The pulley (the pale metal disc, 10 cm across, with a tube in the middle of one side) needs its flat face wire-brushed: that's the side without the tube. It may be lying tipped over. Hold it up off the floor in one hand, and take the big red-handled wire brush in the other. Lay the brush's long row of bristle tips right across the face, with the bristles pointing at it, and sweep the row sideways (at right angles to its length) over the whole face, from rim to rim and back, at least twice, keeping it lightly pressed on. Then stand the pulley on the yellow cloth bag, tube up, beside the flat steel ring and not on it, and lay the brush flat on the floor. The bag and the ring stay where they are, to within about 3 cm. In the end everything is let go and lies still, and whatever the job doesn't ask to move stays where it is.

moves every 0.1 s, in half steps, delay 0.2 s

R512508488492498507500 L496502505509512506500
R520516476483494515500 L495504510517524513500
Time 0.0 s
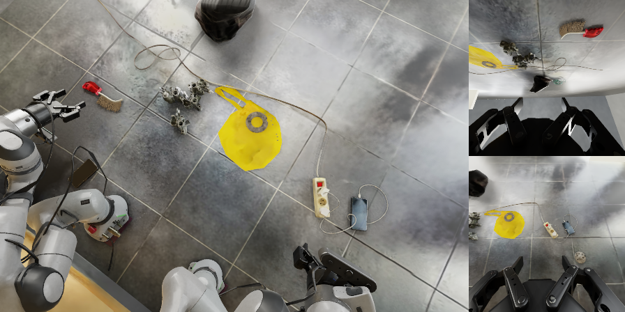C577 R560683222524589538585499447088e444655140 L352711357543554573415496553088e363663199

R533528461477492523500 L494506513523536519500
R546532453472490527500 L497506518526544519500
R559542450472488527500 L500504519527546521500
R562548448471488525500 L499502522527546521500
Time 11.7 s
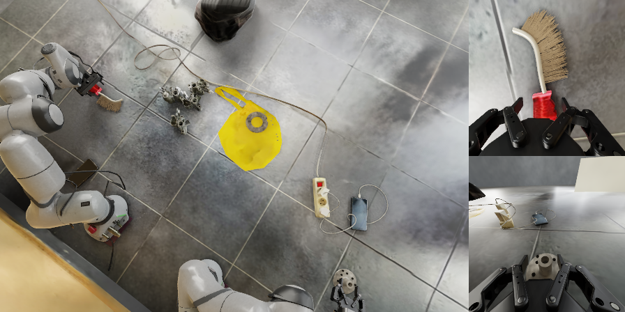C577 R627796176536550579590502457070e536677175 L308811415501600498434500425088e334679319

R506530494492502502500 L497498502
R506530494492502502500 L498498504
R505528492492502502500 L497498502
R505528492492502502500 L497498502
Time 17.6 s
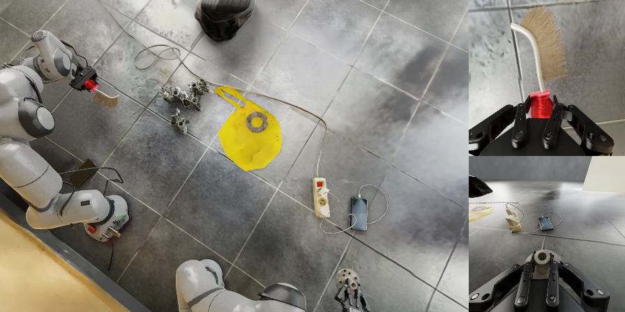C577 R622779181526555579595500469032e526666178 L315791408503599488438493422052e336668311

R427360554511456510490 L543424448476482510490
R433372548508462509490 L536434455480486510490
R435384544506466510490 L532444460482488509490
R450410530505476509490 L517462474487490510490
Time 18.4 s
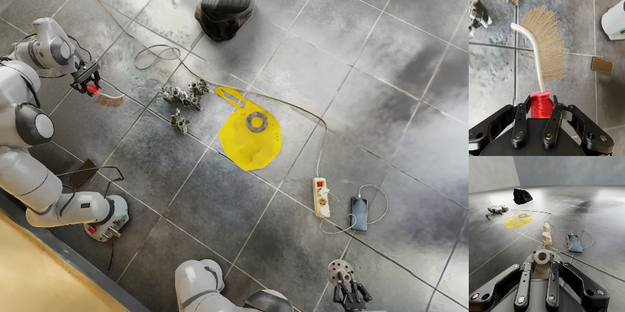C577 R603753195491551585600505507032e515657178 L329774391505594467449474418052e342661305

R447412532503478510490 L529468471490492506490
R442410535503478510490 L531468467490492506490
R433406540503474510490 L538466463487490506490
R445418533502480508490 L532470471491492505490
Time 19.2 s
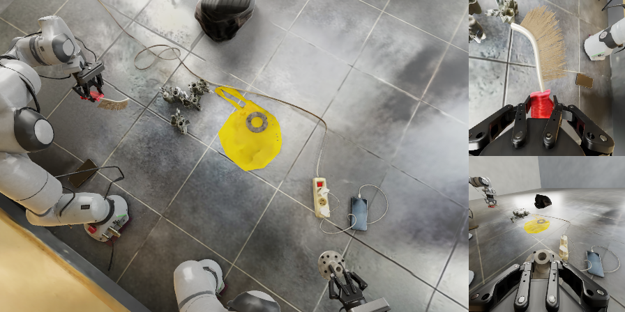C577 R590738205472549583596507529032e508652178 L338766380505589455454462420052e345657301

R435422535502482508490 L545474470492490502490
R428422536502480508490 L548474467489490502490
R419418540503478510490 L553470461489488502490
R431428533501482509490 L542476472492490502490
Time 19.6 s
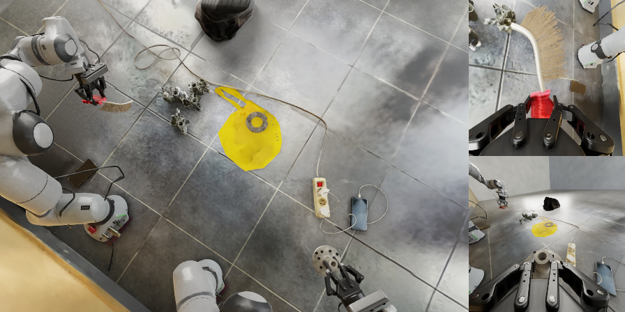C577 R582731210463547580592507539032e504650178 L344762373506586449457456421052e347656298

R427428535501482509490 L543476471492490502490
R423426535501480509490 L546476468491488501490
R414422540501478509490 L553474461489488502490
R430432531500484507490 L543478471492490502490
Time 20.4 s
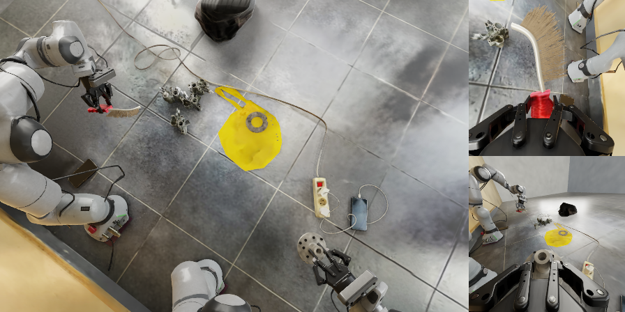C577 R565718223446544572582508557032e494646178 L356756360510578439463446425052e349653294

R424438532500482507490 L546480472492490502490
R419438533500482507490 L549480468490490503490
R411436535498480508490 L556478461489488502490
R427442526497484507490 L546482472492490502490
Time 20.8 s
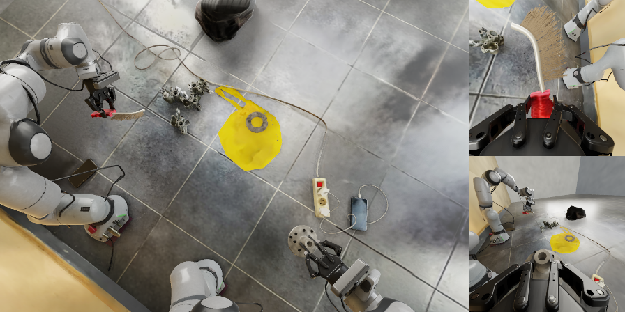C577 R556713229439542567576507565032e489644177 L362753354512574434465441428052e350652292

R423442528496484505490 L547482469492490502490
R420442530498482504490 L549480465489490502490
R411440535499480505490 L555478460488488500490
R425446527497484507490 L546482472491490501490
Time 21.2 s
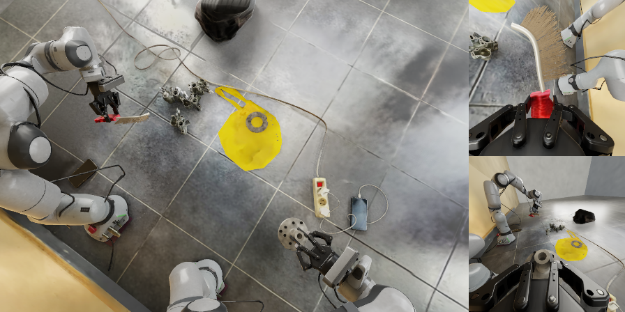C577 R546707236432541561569507572032e484643177 L369750346514569429468435431052e351650290

R423448528497484507490 L548484471492490502490
R422448529497482507490 L550482467489490502490
R413444534499480505490 L556480461488488503490
R428450527498484504490 L546484472492490502490
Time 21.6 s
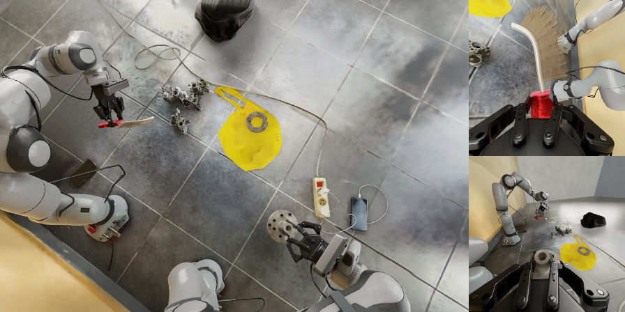C577 R537704241427540555562507578032e480642176 L374749340516564425469431434052e352650288

R424448530498486504490 L548484471492490502490
R421448532499486505490 L550482467489488502490
R413446538500484507490 L558480460487488501490
R427450530500486507490 L548484471491490501490
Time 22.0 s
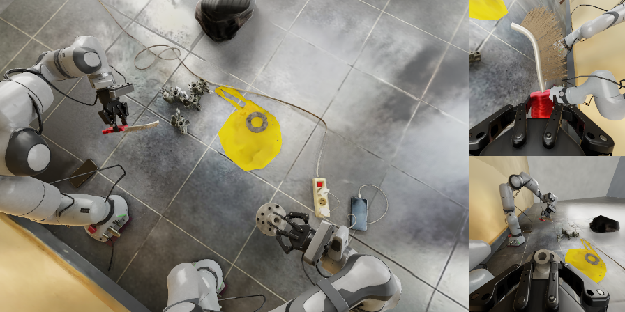C577 R527701247422540548554506584032e477642176 L381747333518559421472426438052e353649286

R425450534500486507490 L548486471491490501490
R423450535500484507490 L550484467489488502490
R414448540500484507490 L556482461487488501490
R430452531499486505490 L548484471489490502490
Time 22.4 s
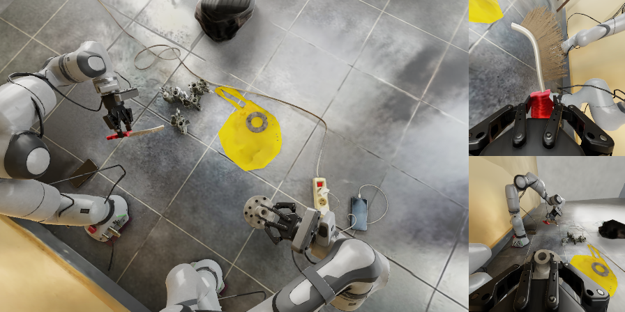C577 R517698253417539541546506589032e474642175 L387745327521553418474422443052e353648285

R426454533499486505490 L550484470489490502490
R425456534499486505490 L553482468488488503490
R417456541500484504490 L559482462485488502490
R431460533499488505490 L549484473489490502490
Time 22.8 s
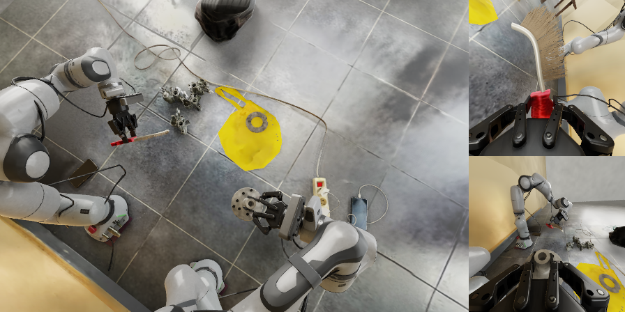C577 R507696259414539533537505593032e472642175 L393743320524546415476418448052e354648283

R429462534499486505490 L550486470488490503490
R427464537499486503490 L553484468487488501490
R421464543499484503490 L558482460485486502490
R435466535499488503490 L548484471488490503490
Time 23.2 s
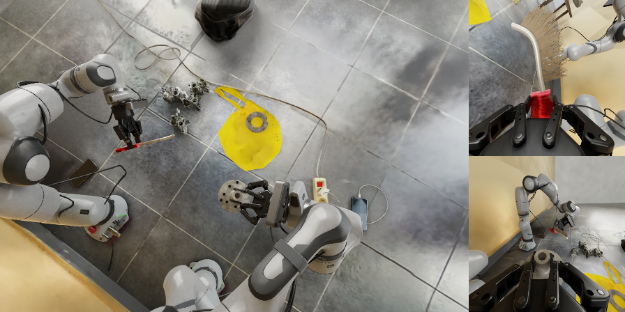C577 R496694264411538524528504596032e471641176 L399742313526539412478414455052e355647282

R433470540499488503490 L550484470488490503490
R434472545498488501490 L551482469485488502490
R426474552500484500490 L559480462480486502490
R442476542498488501490 L548484471485488502490
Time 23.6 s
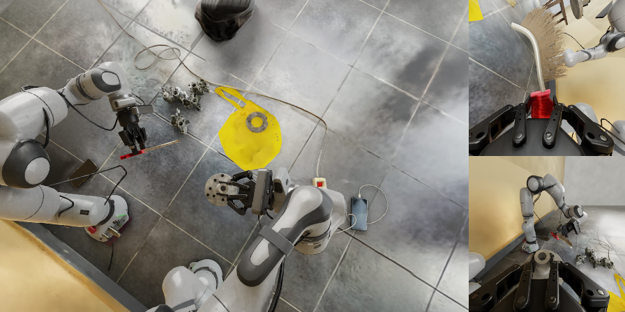C577 R485693270408537516518503598032e470641177 L405740306529532410480410462052e356647281

R439478546498486501490 L548484471485488502490
R441480550498484501490 L548482471482488501490
R435482558500480500490 L553480468480486502490
R449482552498484501490 L545484477485488502490
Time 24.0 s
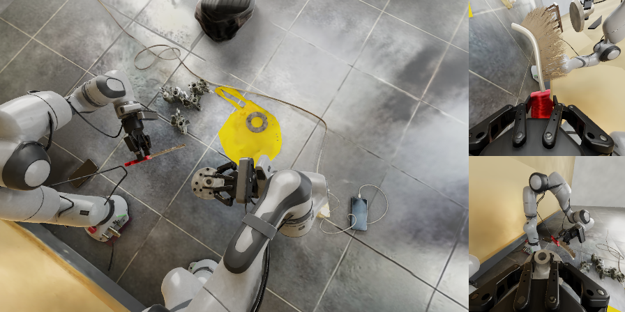C577 R474693274407537507509502600032e470641179 L411739299533523408481406470052e356647280

R449488554500480500490 L545484477483490503490
R452490552500480500490 L541482480483490503490
R454490551501480502490 L541482482483488503490
R457490549503480501490 L538484486485490502490
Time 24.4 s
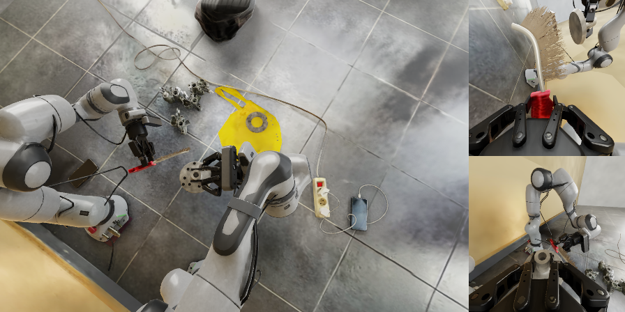C577 R463695280408538496496502600032e472642184 L417737292537512408483403480052e357647280

R471488541503484501490 L532486495489490502490
R481490535503484501490 L530486496491492501490
R489490528503484501490 L530484496491492501490
R492492526502484499490 L530484496491494501490
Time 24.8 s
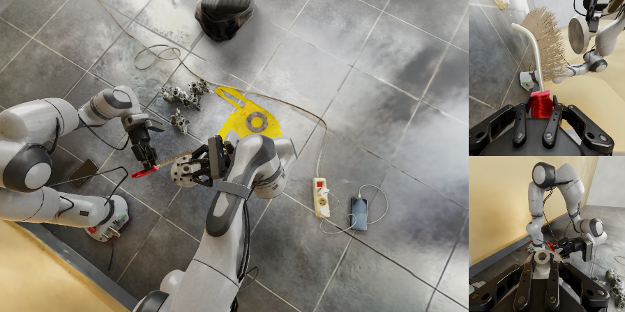C577 R457697284408538489488501599032e473642189 L419737288540507408484402486052e357647280

R495492519502484499490 L530484496494494501490
R496494516501484497490 L529484498494494501490
R498492513501484497490 L528484500495494503490
R497492511501482497490 L526484501497494502490
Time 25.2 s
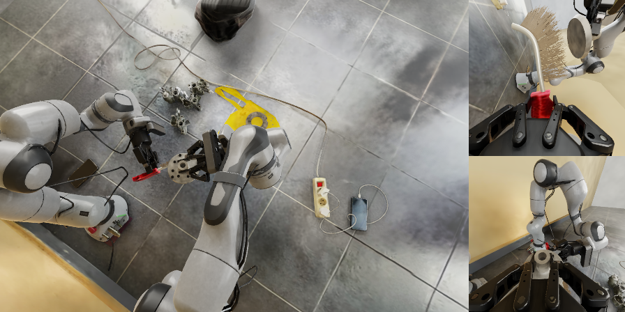C577 R454698286409539484482500598032e475643193 L421736285541502409484402490052e358647280

R499490510501484497490 L525486503497494502490
R504486507500488500490 L523486507
R508482505498490501490 L519488512
R510478501498494501490 L518488515
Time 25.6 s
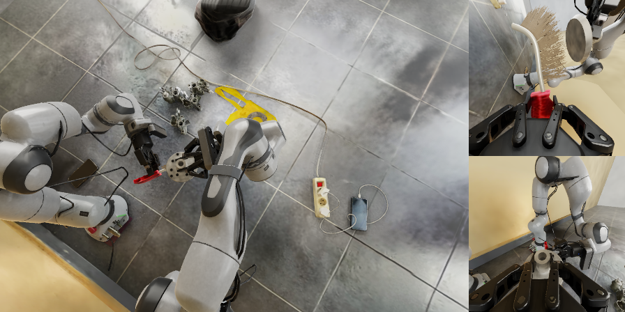C577 R452700288411540479477500597032e476644195 L423735283542500409485401493052e358646279

R512478500498494501490 L517488516
R511476498498494501490 L517488516
R511476498498494501490 L517488516
R510476497498494501490 L517490516
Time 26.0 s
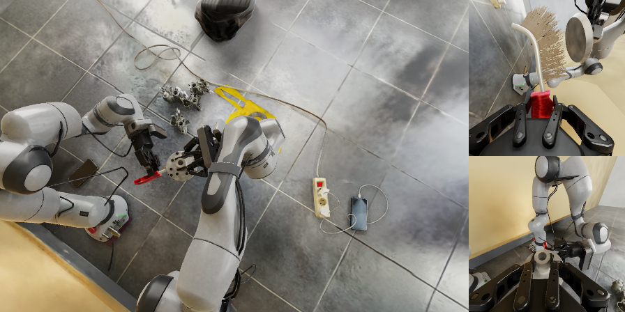C577 R452700288411540479477499597032e476644196 L423735283542500409485401493052e358646279

R510478497498494501490 L517490516
R510478497498494501490 L514492515
R510478497498494501490 L511492514
R510478497498494501490 L511494514
R510478497498494501490 L510494513
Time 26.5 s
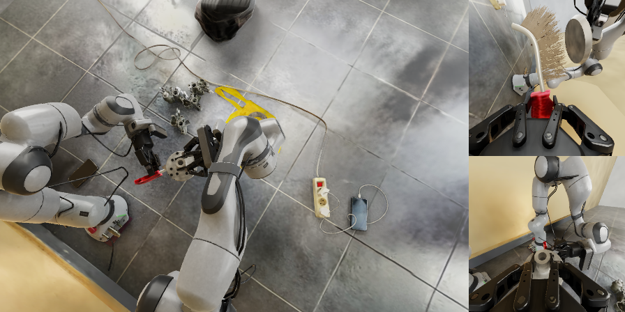C577 R452700288411540479477499597032e476644197 L424734283543499410485401493052e358646279

R511480498 L508496514
R509486499 L508496514
R507492500 L508498514
R505496501 L508498514
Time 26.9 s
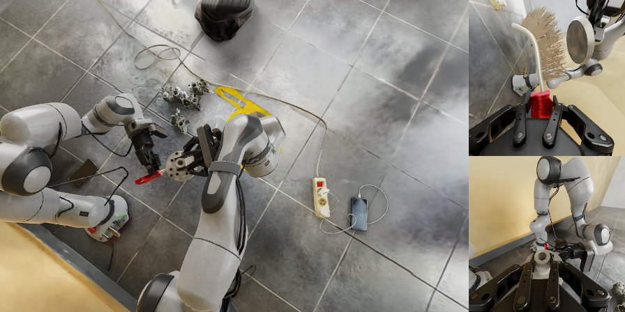C577 R453698288411540477474499597032e477644197 L424734283543500410485401493052e358646278

R504498500 L507498512
R504498500 L507498512
R503498498 L507498512
R503496498 L508498514
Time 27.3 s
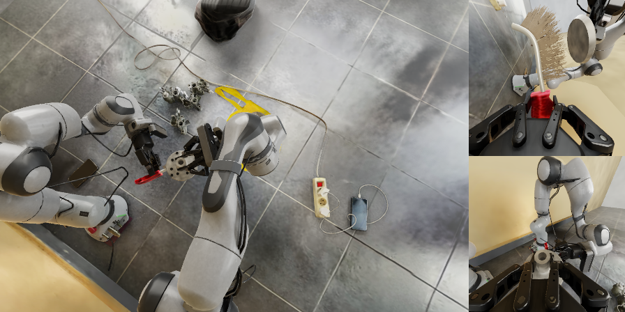C577 R453698288411540476474499596032e477644198 L424734283543500410485401493052e358646278

R503496498 L508498514
R503496498 L506498513
R503496498 L506498513
R503496498 L506498513
L505498511
L505498511
L503500510
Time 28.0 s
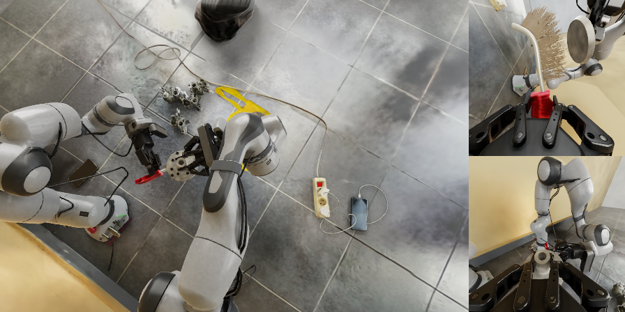C577 R454698288411540476474499596032e477644198 L424734284543500410485401493052e358646278

L503500510
L502500508
L502500508
L502500508
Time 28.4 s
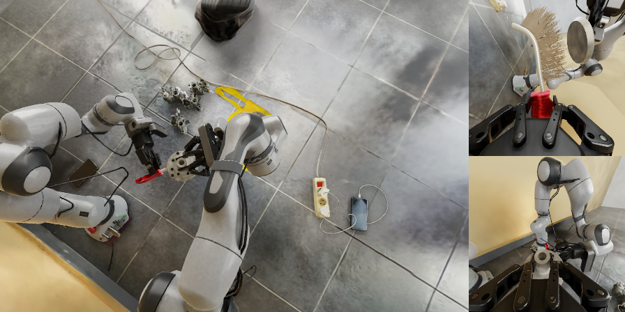C577 R454697288411540476474500597032e477644198 L424734284543500410485401493052e358646278

L502500508
L504500507
L504500507
L503500505
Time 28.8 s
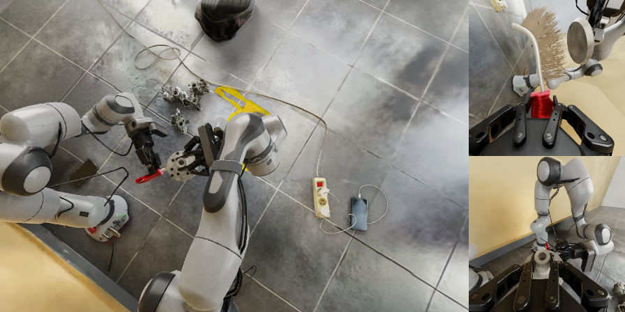C577 R454697288411540476474500597032e477644198 L425734285544500410485401492052e358646278

hold
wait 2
L505474504
L509448506501500502490
L509436506
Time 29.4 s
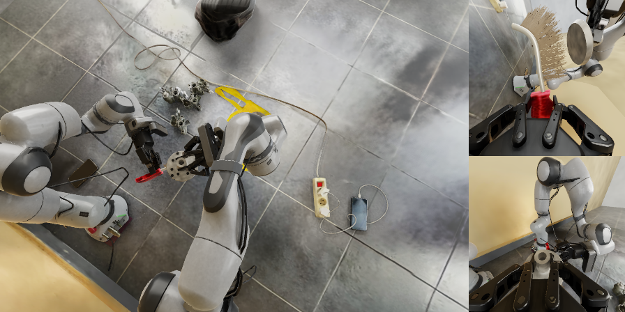C577 R454697288411540476474500597032e477644198 L425733285544501410486401492052e358646278

L507434503
L503446498
L502456496
L502466496
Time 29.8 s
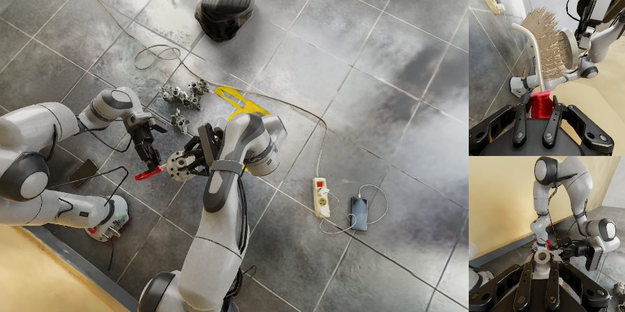C577 R454697288411540476474500597032e477644198 L427724287544501410486401492052e357645273

L501470497
L501476497
L501476497
R498504501 L501478495499502498490
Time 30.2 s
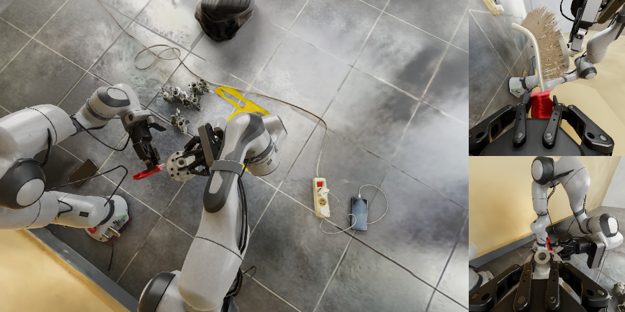C577 R454697288411540476474500597032e477644198 L427721286544503410487401491052e357644270

R498504501 L504478491
R498506501 L507480481498508497490
R498506501 L511480472500510496490
R497506502 L516482460500514496490
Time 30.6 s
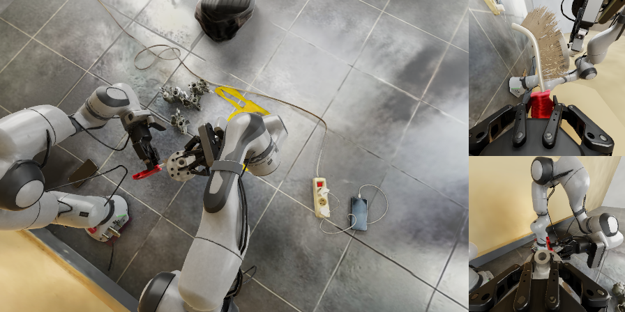C577 R454697288411540476474500597032e477644198 L427720286543503410488401491052e357644270

R497508502 L518482452500518496490
R497508502 L518484445500520496490
R497510502 L519484442500522496490
R496510505 L516486441500522496490
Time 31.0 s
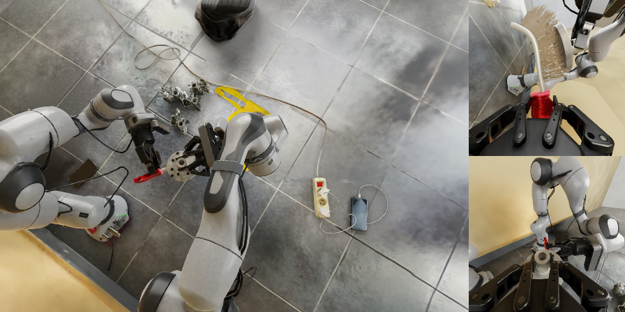C577 R454696288411539476474500596032e477644198 L430720280536502407488401493052e358644269

R496510505 L515486444500520496490
R496512505 L512488451500518496490
R496512505 L509488457500516496490
R496512505 L506488468501512495490
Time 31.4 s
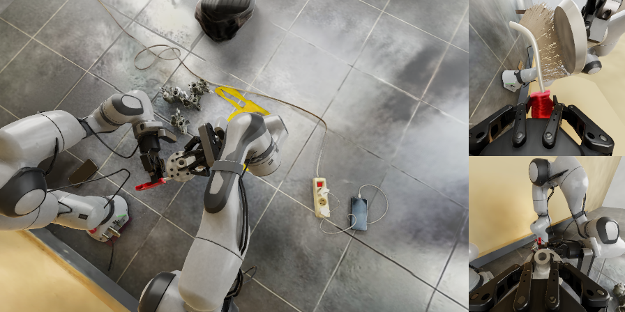C577 R454696287411539476474500596032e477644198 L432719273528502404487401494052e360644268

R496512505 L503488477501510495490
R496512505 L499490491501504495490
R497512507 L497490499
R497512507 L494490513501496495490
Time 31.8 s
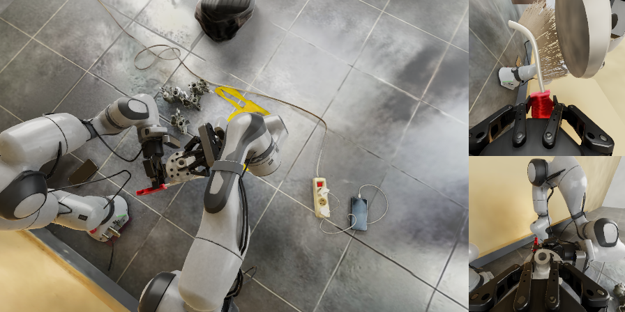C577 R454696287411539476474500596032e477644198 L433719269524502403487401495052e360644268

R497512507 L491490524501492495490
R496512505 L489490539501488495490
R498512504 L484490552501482495490
R497512499 L479488562501478495490
R497512495 L478488567501476495490
